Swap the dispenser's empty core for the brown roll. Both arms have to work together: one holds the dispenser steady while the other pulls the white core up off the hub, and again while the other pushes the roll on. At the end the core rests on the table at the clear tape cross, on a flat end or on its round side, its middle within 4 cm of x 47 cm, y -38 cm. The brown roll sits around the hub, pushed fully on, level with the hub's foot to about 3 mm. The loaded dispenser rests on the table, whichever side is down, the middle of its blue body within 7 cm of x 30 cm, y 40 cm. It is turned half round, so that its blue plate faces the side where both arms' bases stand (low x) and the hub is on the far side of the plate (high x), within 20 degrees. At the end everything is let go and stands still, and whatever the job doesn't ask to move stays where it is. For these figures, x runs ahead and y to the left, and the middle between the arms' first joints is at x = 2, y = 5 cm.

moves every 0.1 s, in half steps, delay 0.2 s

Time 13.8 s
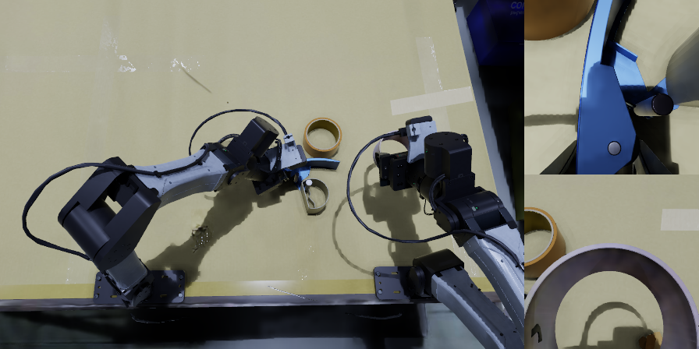C571 R567688329485569570598500520081 L509718326553583518533499406031

R528526533494502497490 L504496498
R537522546498506500490
R550526558496512500490
R532522536494506499490
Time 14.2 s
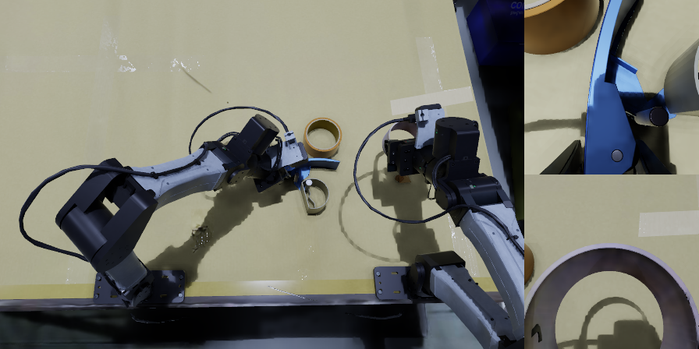C571 R575692338491570570599500513081 L510715327555581518532500405031

R532520538496506500490
R539518549500510500490
R551524560498514500490
R534524538496508500490
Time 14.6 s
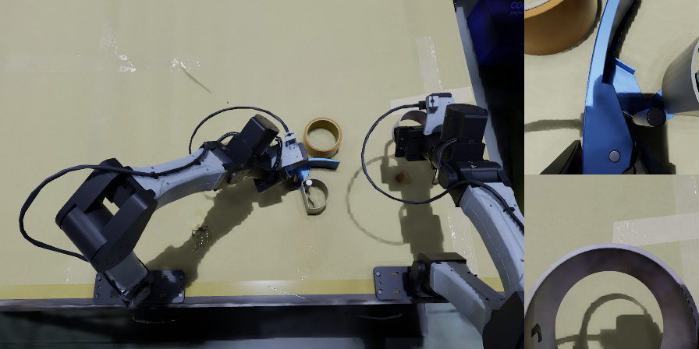C571 R581695345496571570600500506081 L510715327555581518532499405031

R536522538496510500490
R543522547498512500490
R555526561498516500490
R540526537496512500490
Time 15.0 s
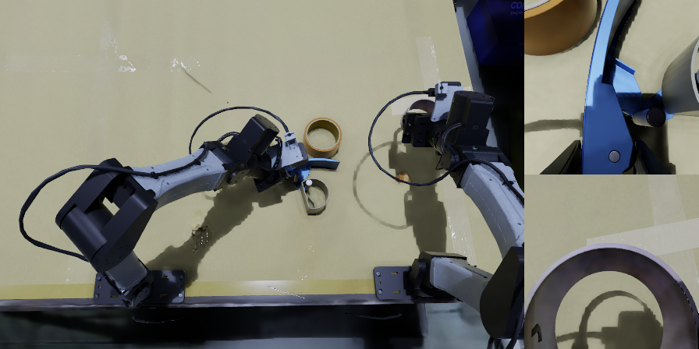C571 R588697353501571570600500499081 L510715327555581518532499405031

R540526537496514500490
R549524548496516500490
R561528561496522500490
R546526537496518500490
